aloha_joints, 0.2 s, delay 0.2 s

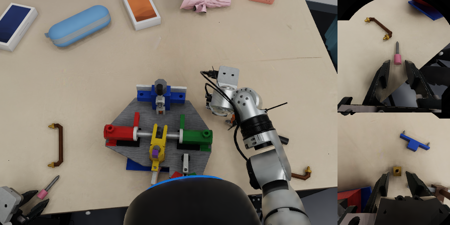R joints -60 -23 11 39 86 58 -66, 390 -157 25, 39 -15 -91, -34 -94 1, 37. L joints -26 85 -99 31 -97 -54 -48, 201 314 11, 63 -51 -59, -62 -78 1, 33. Camera 37 23 696, 46 -5 -89, -11 -99 0
[-0.447, 1.490, -1.733, 0.547, -1.691, -0.936, -0.839, 0.42, -1.039, -0.405, 0.199, 0.679, 1.501, 1.014, -1.151, 0.47]

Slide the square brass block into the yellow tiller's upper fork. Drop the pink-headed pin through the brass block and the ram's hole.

[-0.461, 1.492, -1.727, 0.530, -1.661, -0.923, -0.807, 0.00, -1.053, -0.409, 0.212, 0.714, 1.483, 1.009, -1.109, 0.00]
